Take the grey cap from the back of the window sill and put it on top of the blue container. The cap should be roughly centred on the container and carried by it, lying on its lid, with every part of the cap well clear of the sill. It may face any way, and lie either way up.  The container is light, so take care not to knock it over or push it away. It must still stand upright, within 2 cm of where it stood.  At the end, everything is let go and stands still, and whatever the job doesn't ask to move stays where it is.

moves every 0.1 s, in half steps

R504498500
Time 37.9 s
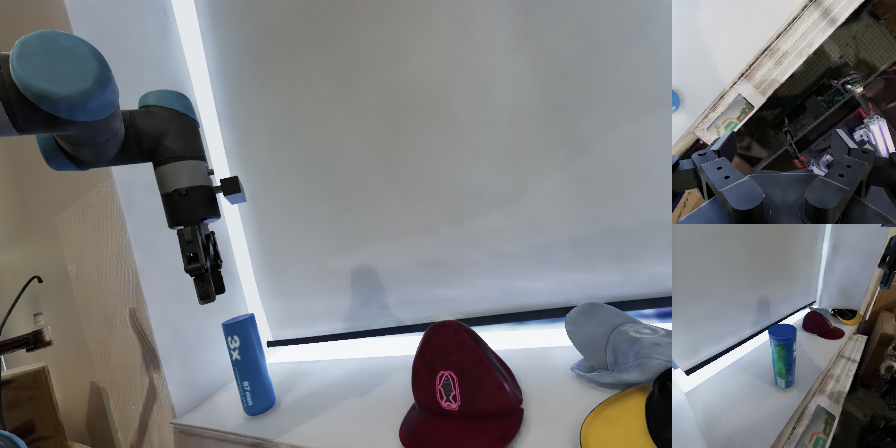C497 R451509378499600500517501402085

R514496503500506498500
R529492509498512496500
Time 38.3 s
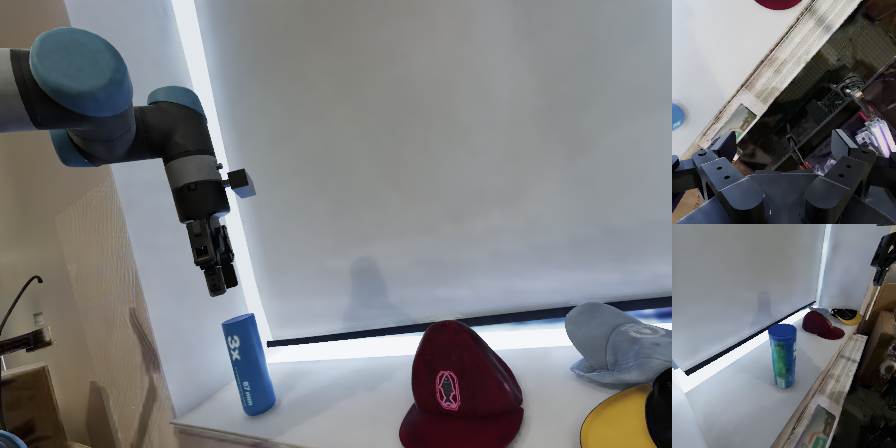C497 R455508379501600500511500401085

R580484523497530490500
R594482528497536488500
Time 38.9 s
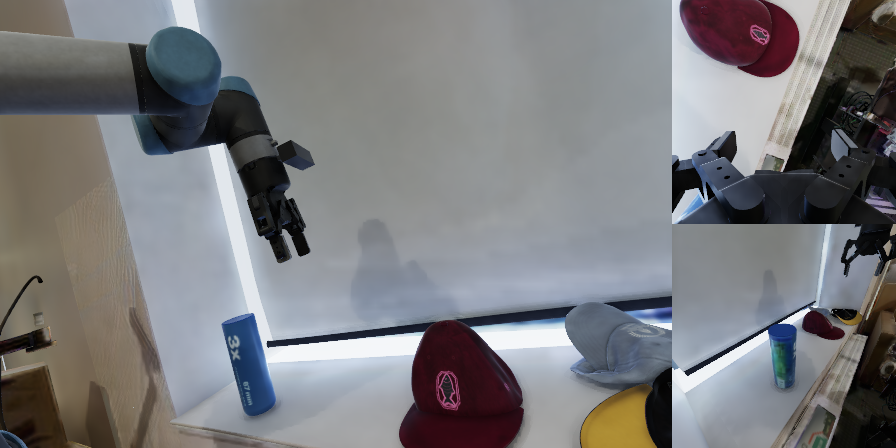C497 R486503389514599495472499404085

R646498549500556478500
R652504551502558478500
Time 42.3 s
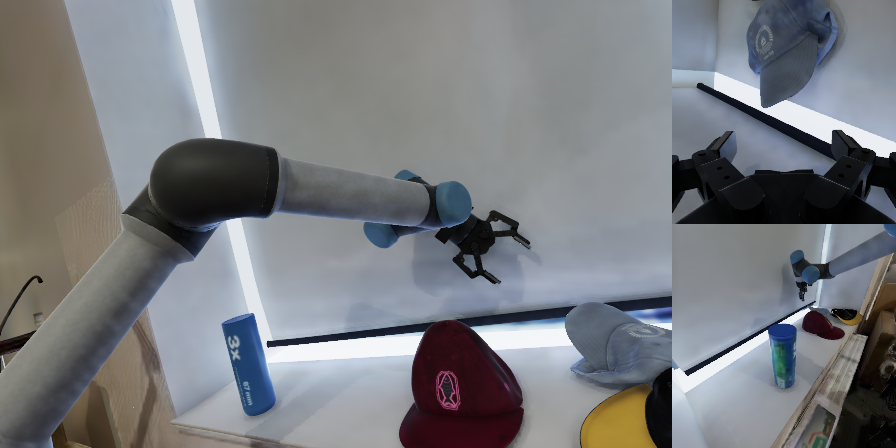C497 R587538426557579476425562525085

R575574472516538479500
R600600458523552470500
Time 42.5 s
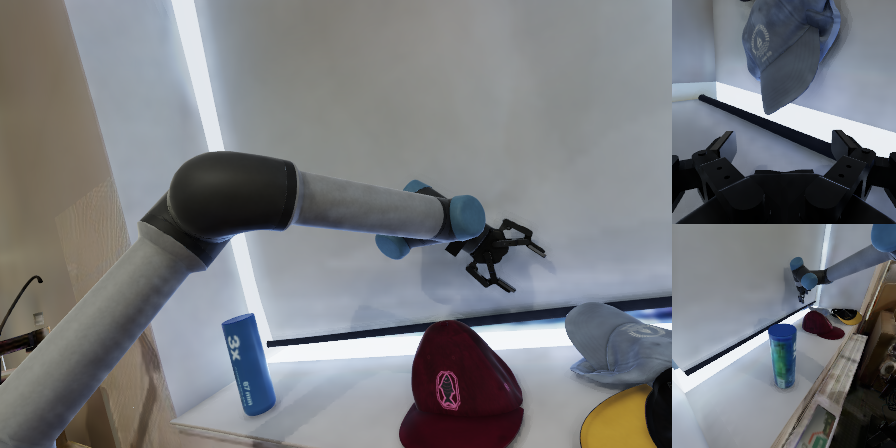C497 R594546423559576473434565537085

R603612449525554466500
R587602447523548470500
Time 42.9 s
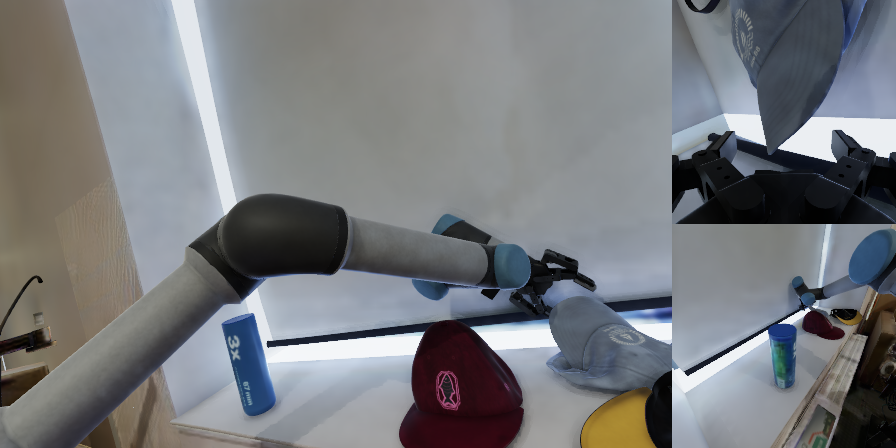C497 R607562416563570466457568560085

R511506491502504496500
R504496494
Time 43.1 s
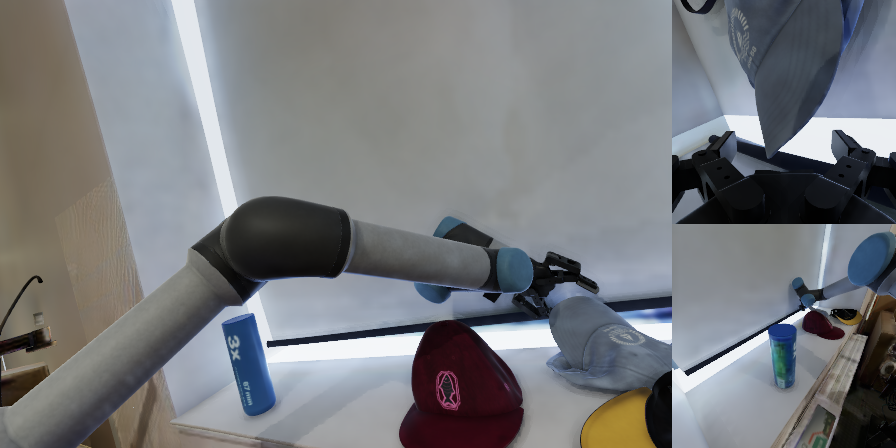C497 R608563416563570466458568560085

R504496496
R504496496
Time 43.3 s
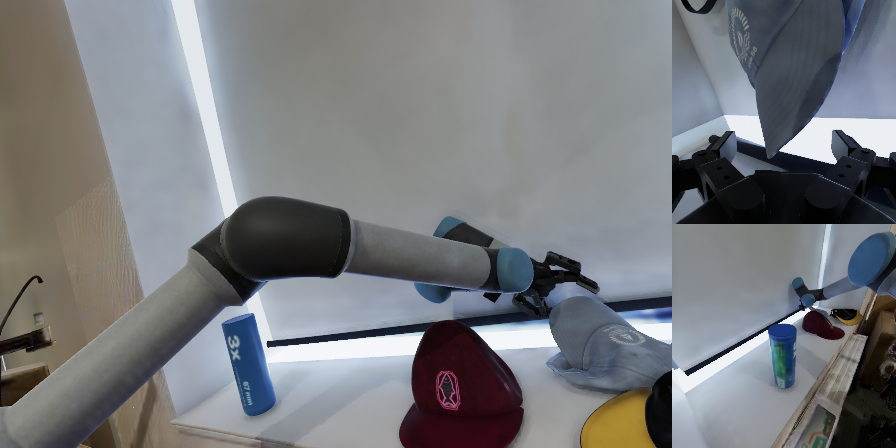C497 R608563416563570466458568560085

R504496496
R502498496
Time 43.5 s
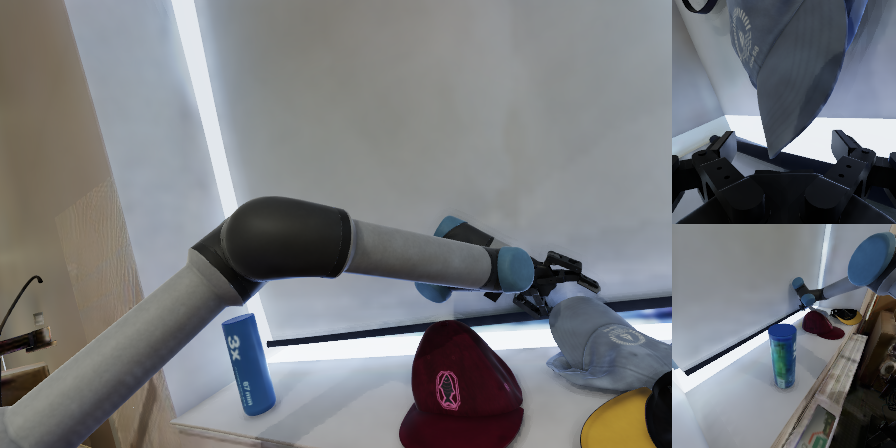C497 R608563415563570466458568560085

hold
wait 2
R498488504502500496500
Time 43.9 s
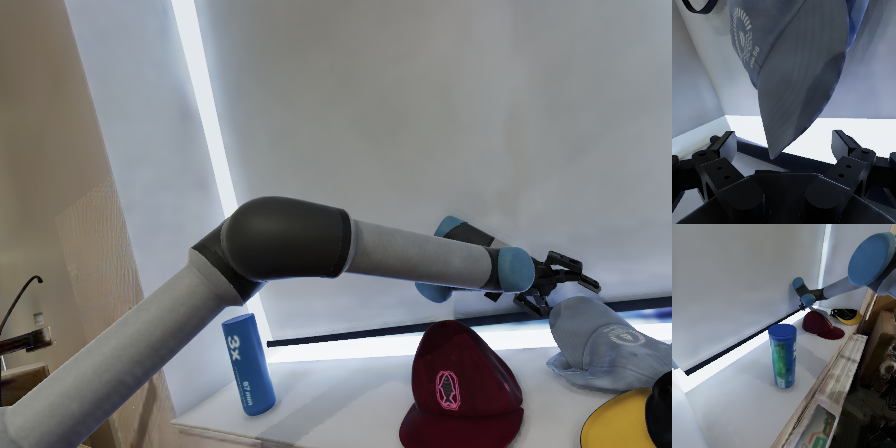C497 R608563415563569466458568561085

R493470509507500487500
R491462511508498483500
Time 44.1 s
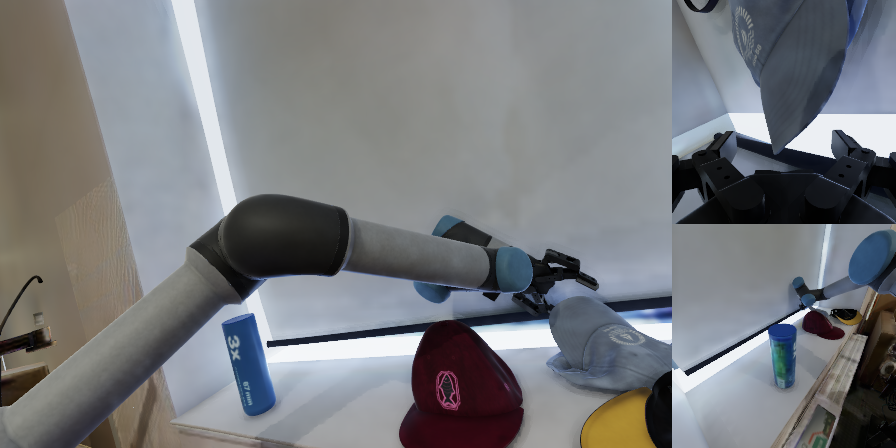C497 R608560416566568467461568562085

R493472509505498488500
R497486506
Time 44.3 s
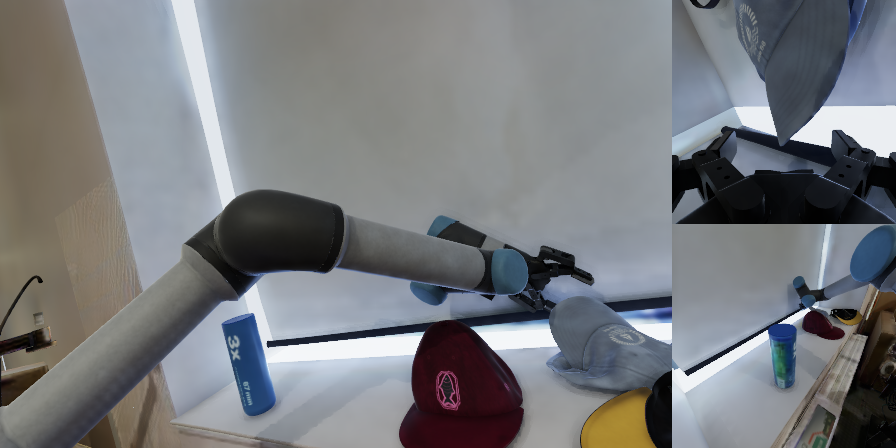C497 R608558416568566468463569563085

R498494504
R498494504
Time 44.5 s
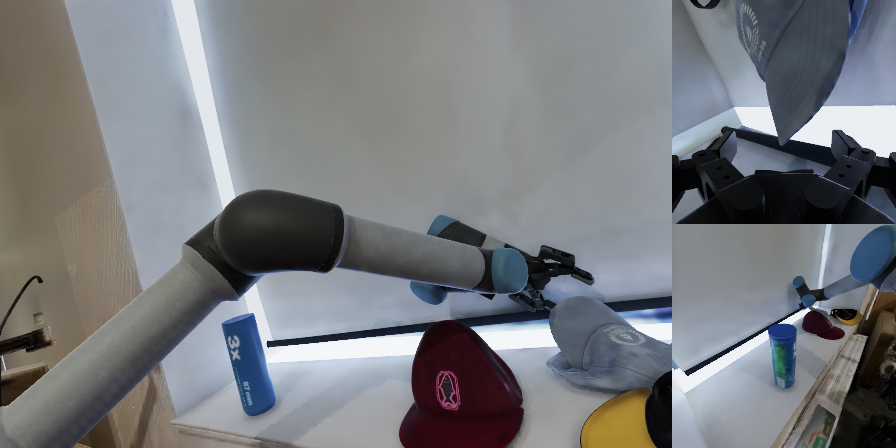C497 R608558416568566468463569563085

R498494504
R498494504
R498496504
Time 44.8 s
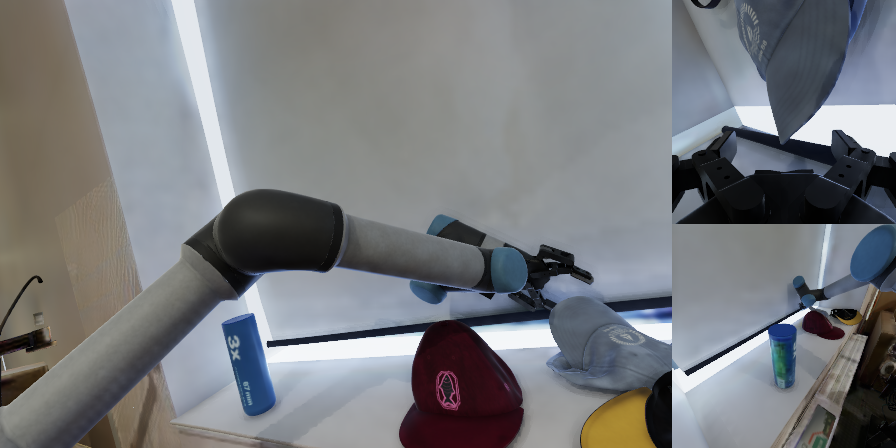C497 R608558416568566468463569563085

R498498504
hold
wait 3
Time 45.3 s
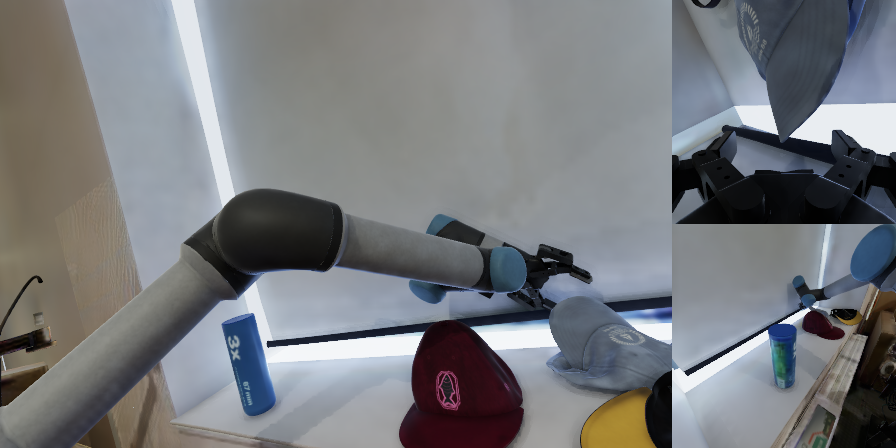C497 R607558417568566468463569563085

R500500502500500500460
R500500502500500500460
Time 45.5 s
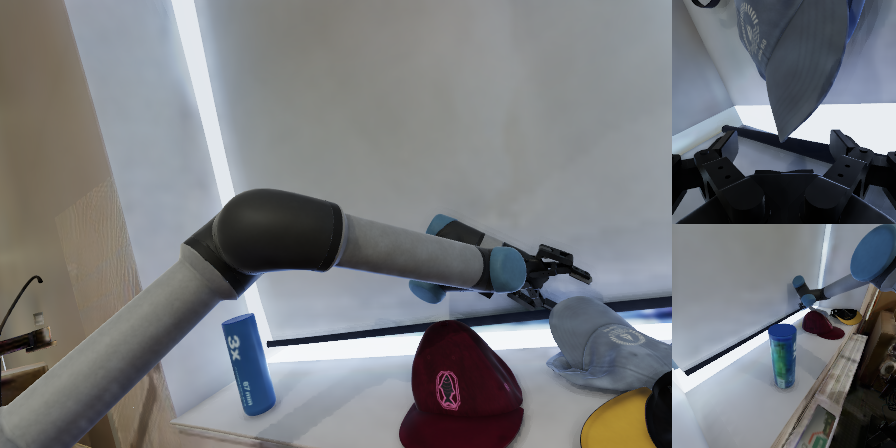C497 R607558417568566468463569563075

R500500502500500500460
R500500500500500500460
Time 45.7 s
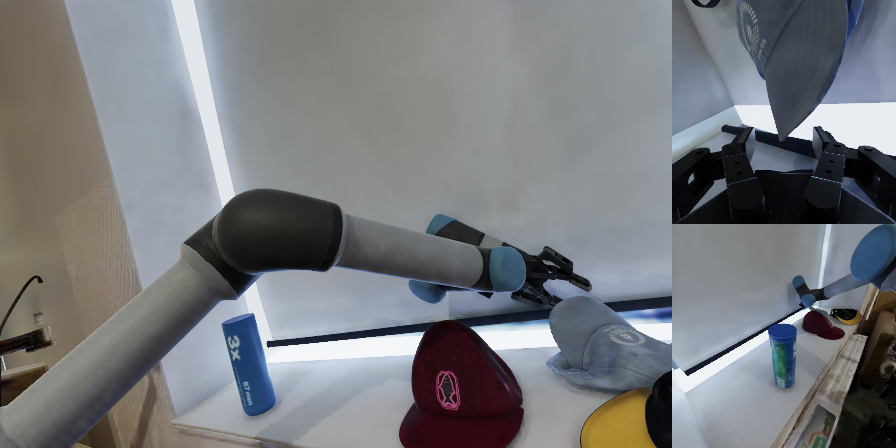C497 R607558417568566468463569563046

R500500500500500500460
R500500500500500500460
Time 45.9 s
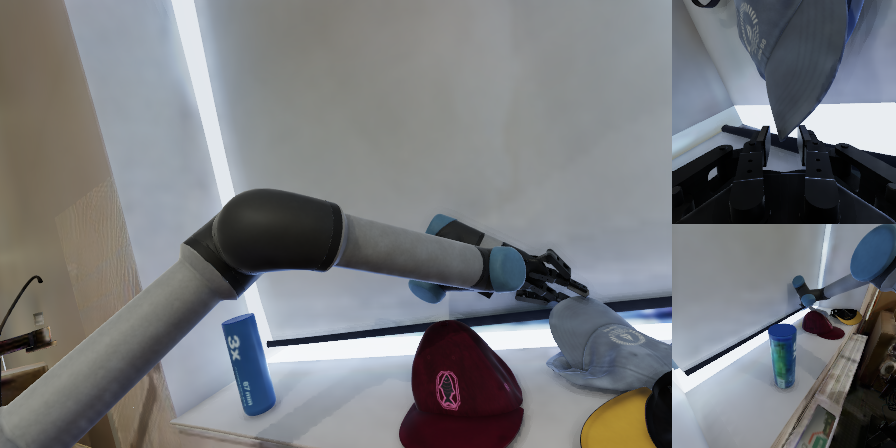C497 R607558417568566468463569563019

R500500500500500500474
R500500500500500500488
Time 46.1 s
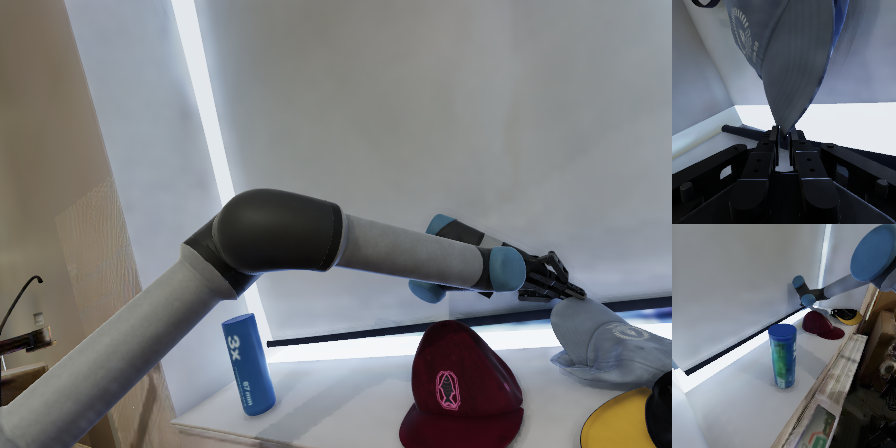C497 R607558417568566468463569563008

R500500500500500500492
R500500500500500500493
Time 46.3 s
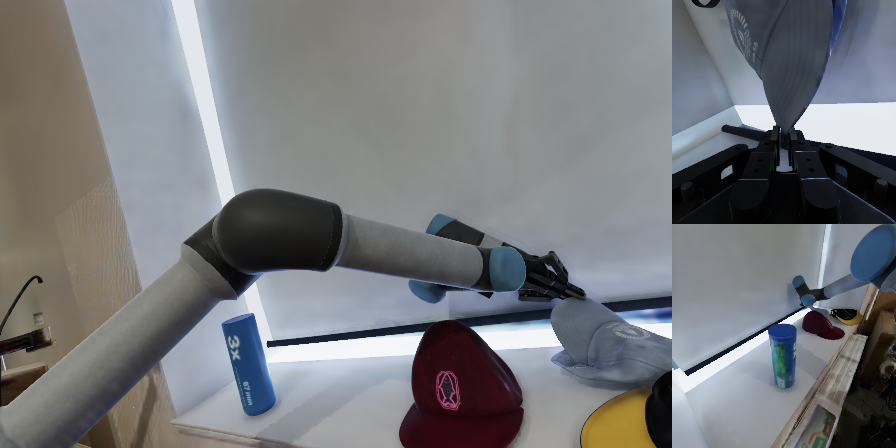C497 R607558417568566468463569563007

R500500500500500500493
R490476501500500500493
R459414505
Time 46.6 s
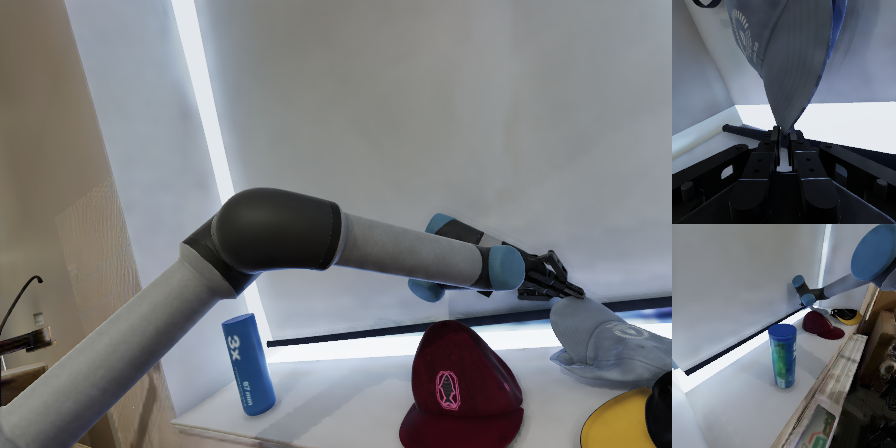C497 R606555417568566468463569563006

R417342503
R382298496500500500495
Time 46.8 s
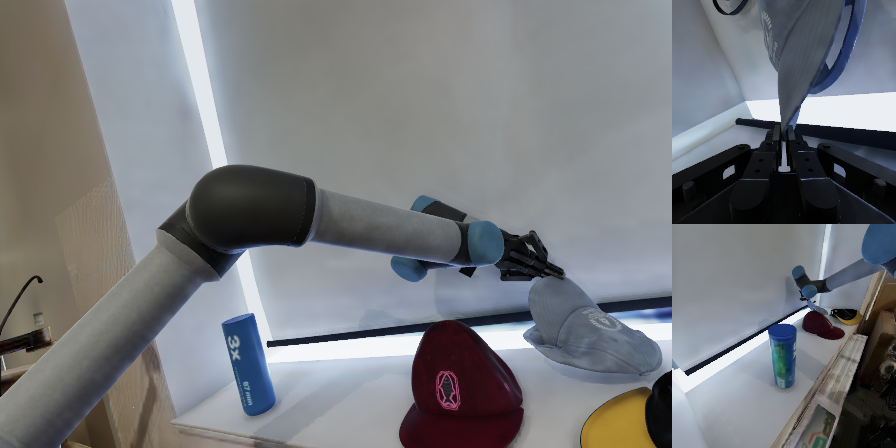C497 R598540418568566469463568563004

R377308488
R405364486
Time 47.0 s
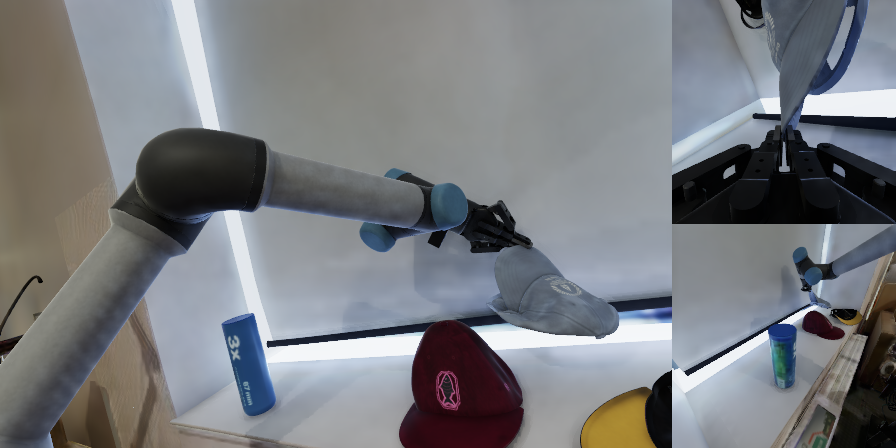C497 R590527417568566469462568563003

R453434490
R486482495
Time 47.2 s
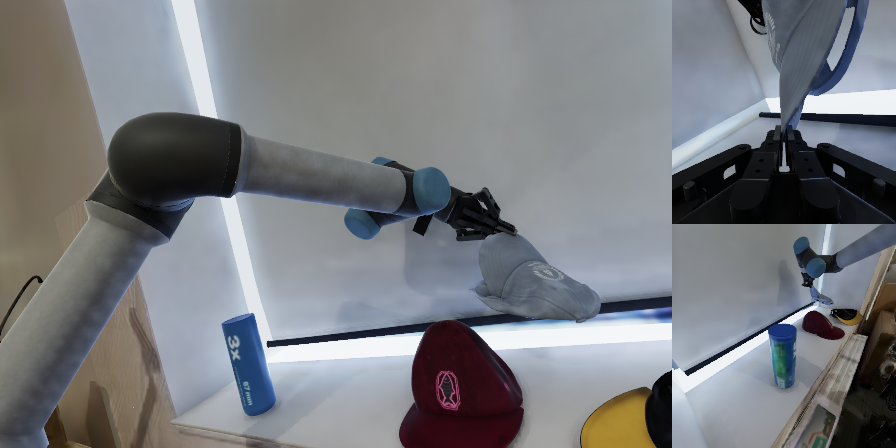C497 R584519416568566469463568563003

hold
R500500496
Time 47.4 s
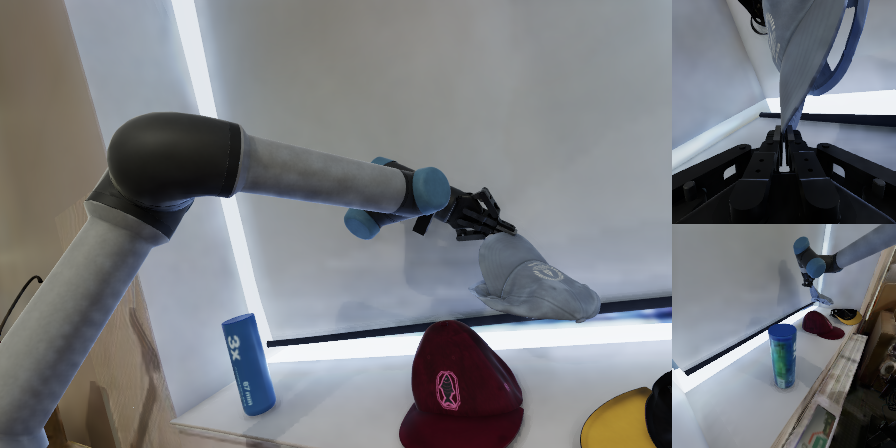C497 R584519416568566469463568563003

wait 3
R491500507500498500497
R465494535500488498497
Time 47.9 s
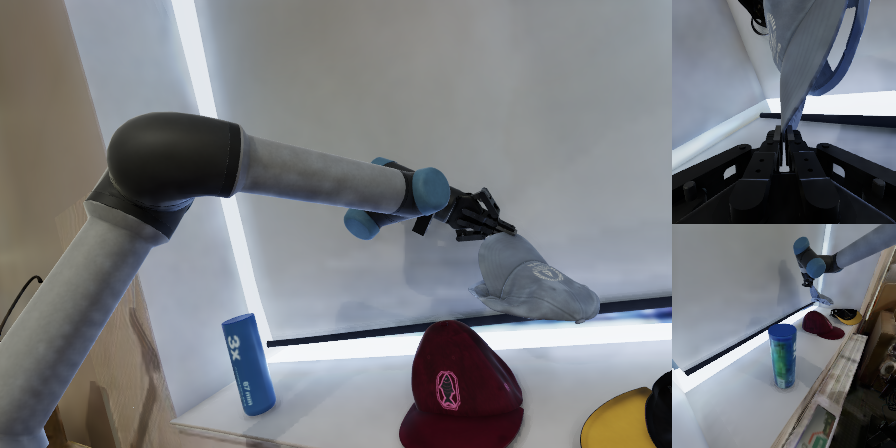C497 R583519416569566469462569562003

R425484576500474496497
R380474614498458496497
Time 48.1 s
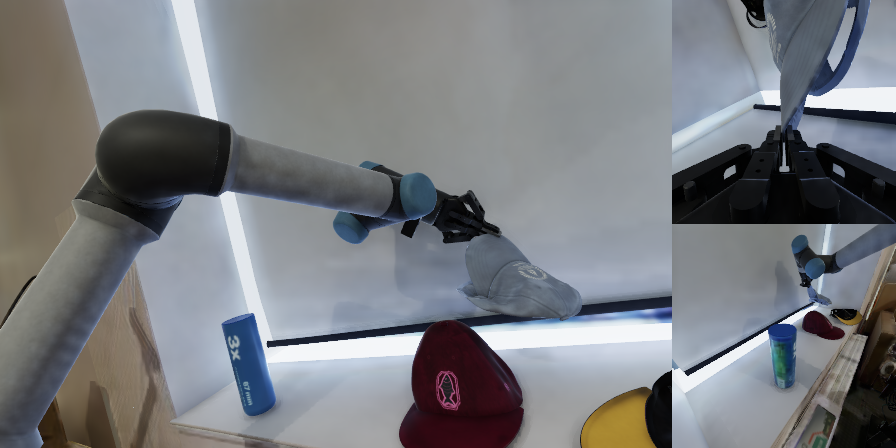C497 R576517423572565475458569559003

R338468641499444494497
R296462653499434492497
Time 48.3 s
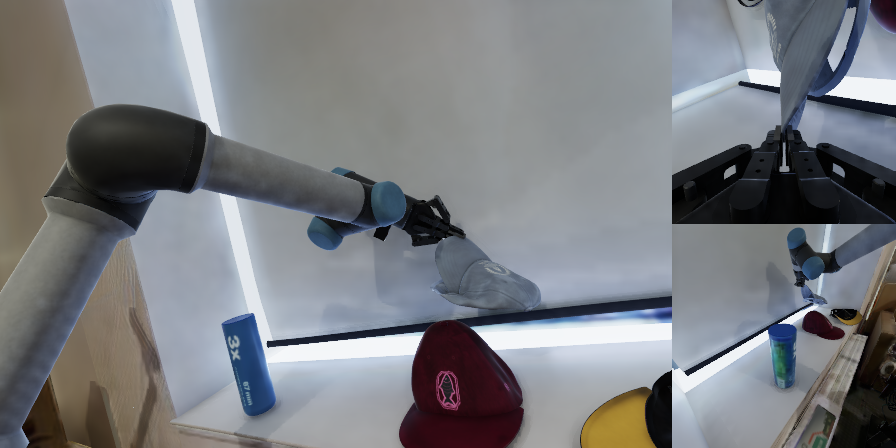C497 R561515436576563487450571550003

R258456654499426486497
R225452641497420484497
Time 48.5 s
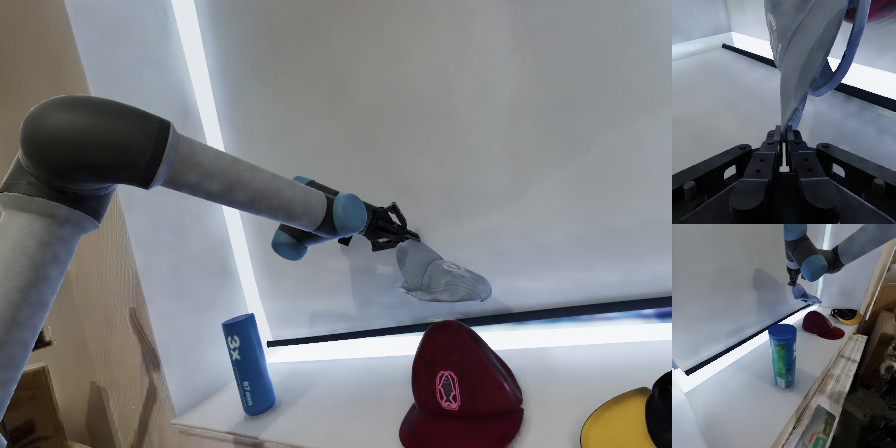C497 R539511449580560505443573537003

R312468586499446488497
R299468569499444486497
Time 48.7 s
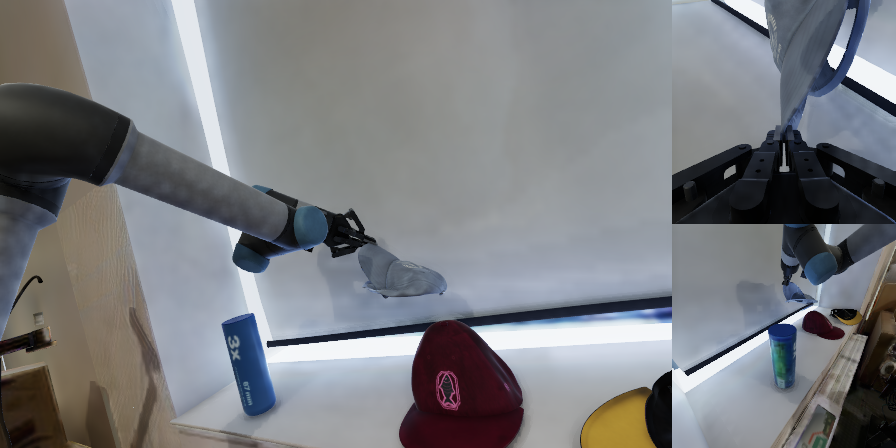C497 R520508457580557518441576526003

R270466557500438480497
R291470550498444482497
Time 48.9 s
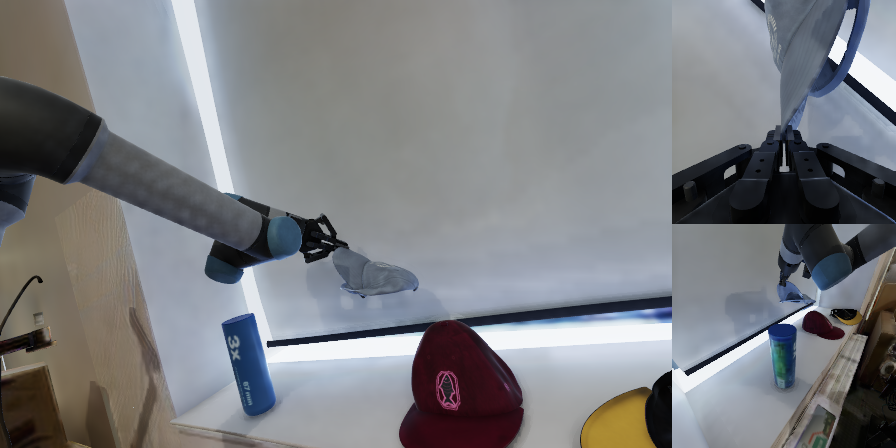C497 R499505462579552534442580513003

R293468529500446480497
R276470509500442478497
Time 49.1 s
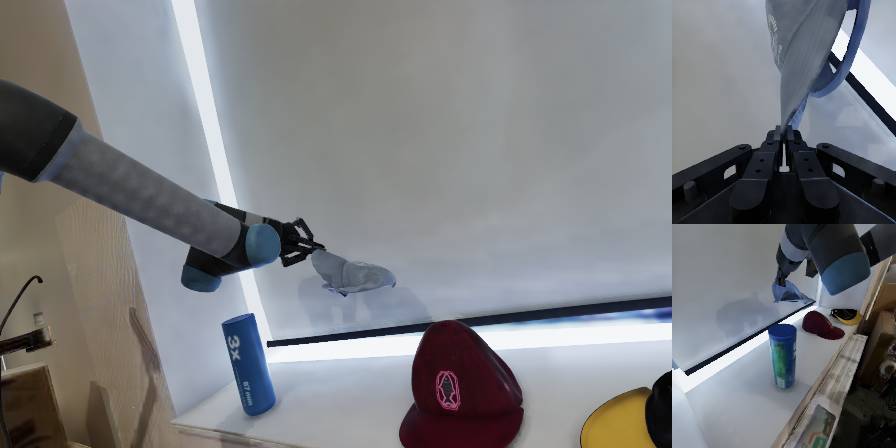C497 R490504463577549540443582508003

R299474505502448480497
R314474488502452480497
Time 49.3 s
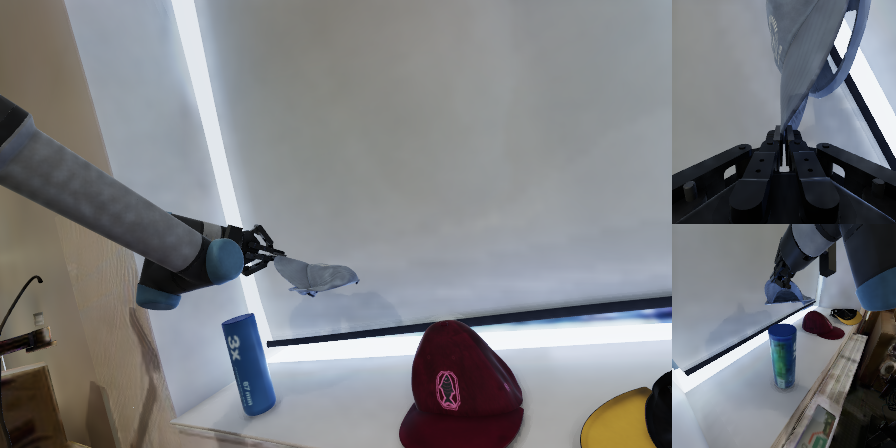C497 R464501463571543557451587496003

R316476472504452478497
R265474452505440470497
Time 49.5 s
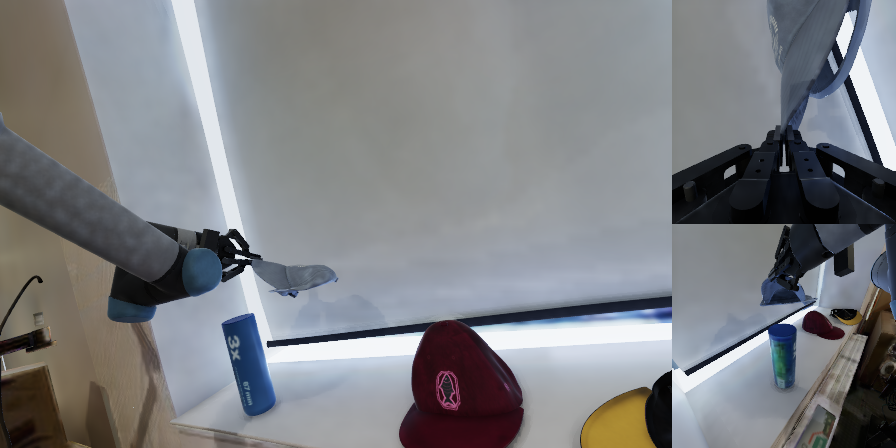C497 R446499460564537568459590489003

R310476448506450474497
R359484454504464480497
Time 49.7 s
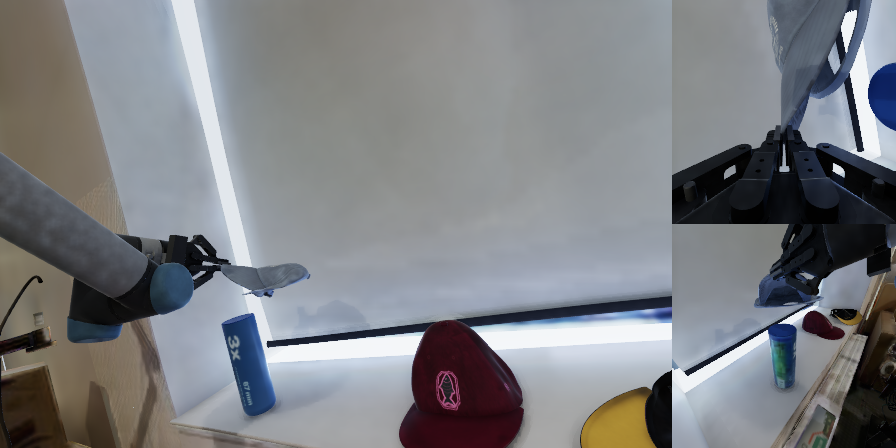C497 R430497455556531577468594486003

R414490469503476488497
R461494489503488494497
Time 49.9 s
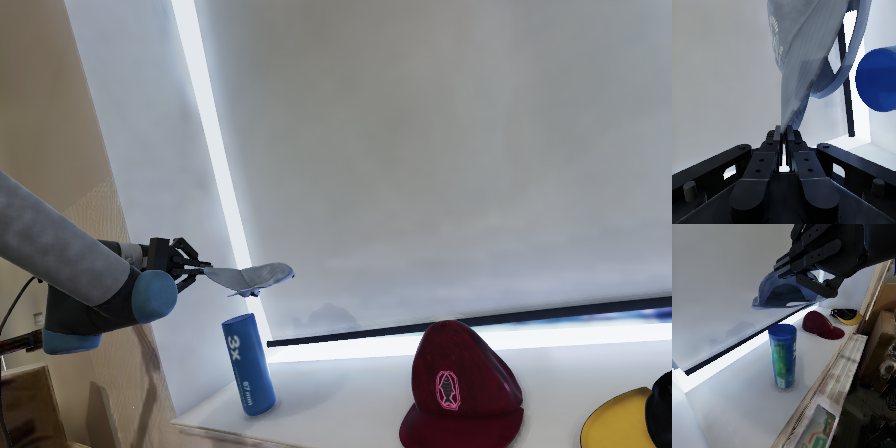C497 R423496452552529580472595484003

R488498499
R496498504
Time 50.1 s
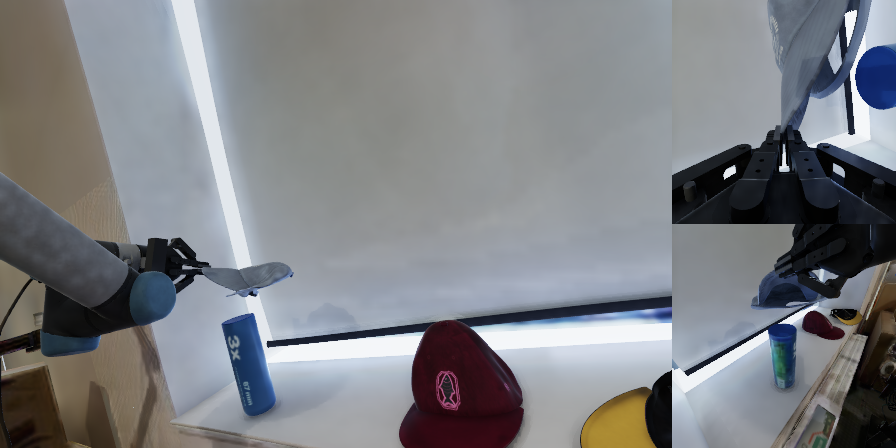C497 R423496452552528581473595484003

R496500504
R496500504
R496500504
